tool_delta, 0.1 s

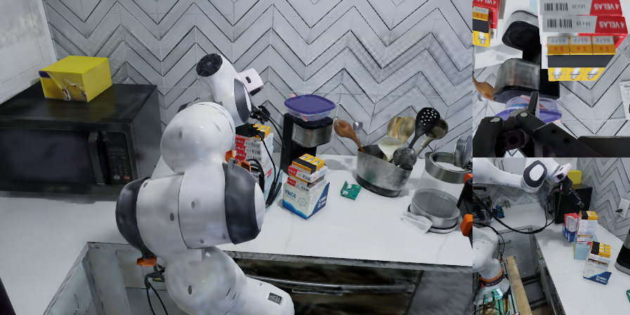R 49 483 1051, 33 70 63, -89 0 46, 87. Camera 835, 0 51 86, 100 -1 0

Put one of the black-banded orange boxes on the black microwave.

R503501551500501500500
